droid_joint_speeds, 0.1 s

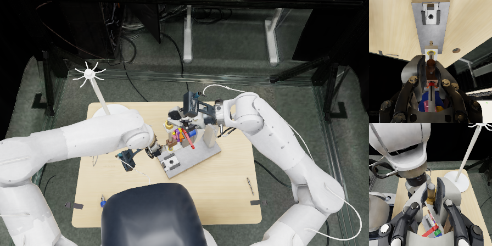R joints -4 -39 17 -96 13 -41 40, 432 -22 448, 4 96 -27, 100 -5 0, 12. L joints -29 -65 31 -102 155 -1 50, 407 28 257, 12 -23 -97, 88 48 0, 12. Camera 17 -44 1255, 44 -3 -90, -1 -100 2

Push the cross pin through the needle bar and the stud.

[0.00, 0.00, 0.00, 0.01, 0.01, 0.00, 0.01, 1.00, 0.02, -0.07, -0.01, 0.07, -0.03, 0.00, 0.01, 1.00]
